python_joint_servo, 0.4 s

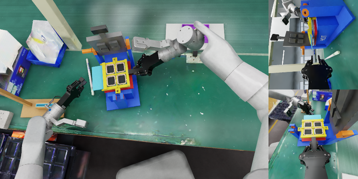R joints 50 42 -53 -73 28 19 61, 513 -101 121, 15 76 -63, 98 -20 0, 20. L joints -31 31 39 -51 69 -46 33, 558 139 95, 57 -82 -1, 0 1 -100, 22. Camera 142 -60 857, 37 0 -93, -31 -94 -12
right.servo_j([0.869, 0.727, -0.927, -1.274, 0.480, 0.331, 1.071])
right.gripper.move(0.020)
left.servo_j([-0.537, 0.544, 0.683, -0.882, 1.209, -0.808, 0.583])
left.gripper.move(0.022)

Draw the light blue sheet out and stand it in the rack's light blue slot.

right.servo_j([0.874, 0.724, -0.962, -1.258, 0.486, 0.311, 1.053])
right.gripper.move(0.007)
left.servo_j([-0.508, 0.527, 0.677, -0.941, 1.187, -0.772, 0.532])
